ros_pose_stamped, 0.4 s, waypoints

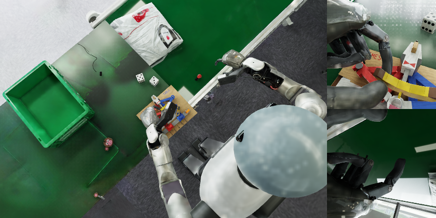R 348 -342 128, 17 18 -97, 98 -1 18, 54, tips 96 90 104, 39 160 136, 15 103 70, -4 109 76, -20 105 68. L 411 45 94, 0 -52 -86, -100 0 -1, 9, tips 90 -113 94, 40 -129 128, 15 -102 70, -3 -112 70, -17 -107 70. Camera 246 168 1236, 14 -12 -98, -68 -73 -1
right_pose: {position: {x: 0.3483, y: -0.3418, z: 0.1278}, orientation: {x: -0.699, y: -0.704, z: -0.125, w: 0.000}}
right_gripper: {position: 0.0543}
right_thumb: {thumb_x: 0.0956, thumb_y: 0.0899, thumb_z: 0.1043}
right_index: {index_x: 0.0395, index_y: 0.1603, index_z: 0.1363}
right_middle: {middle_x: 0.0149, middle_y: 0.1035, middle_z: 0.0699}
right_ring: {ring_x: -0.0036, ring_y: 0.1090, ring_z: 0.0763}
right_little: {little_x: -0.0196, little_y: 0.1047, little_z: 0.0683}
left_pose: {position: {x: 0.4112, y: 0.0452, z: 0.0941}, orientation: {x: 0.679, y: -0.683, z: 0.192, w: 0.187}}
left_gripper: {position: 0.0087}
left_thumb: {thumb_x: 0.0903, thumb_y: -0.1130, thumb_z: 0.0942}
left_index: {index_x: 0.0396, index_y: -0.1293, index_z: 0.1279}
left_middle: {middle_x: 0.0152, middle_y: -0.1015, middle_z: 0.0699}
left_ring: {ring_x: -0.0027, ring_y: -0.1119, ring_z: 0.0701}
left_little: {little_x: -0.0171, little_y: -0.1069, little_z: 0.0700}

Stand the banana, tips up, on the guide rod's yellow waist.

right_pose: {position: {x: 0.3483, y: -0.3415, z: 0.1278}, orientation: {x: -0.699, y: -0.704, z: -0.124, w: 0.000}}
right_gripper: {position: 0.0583}
right_thumb: {thumb_x: 0.0955, thumb_y: 0.0904, thumb_z: 0.1044}
right_index: {index_x: 0.0395, index_y: 0.1595, index_z: 0.1363}
left_pose: {position: {x: 0.4105, y: 0.0453, z: 0.0891}, orientation: {x: 0.679, y: -0.684, z: 0.189, w: 0.187}}
left_gripper: {position: 0.0000}
left_thumb: {thumb_x: 0.0903, thumb_y: -0.1129, thumb_z: 0.0942}
left_middle: {middle_x: 0.0152, middle_y: -0.1015, middle_z: 0.0700}
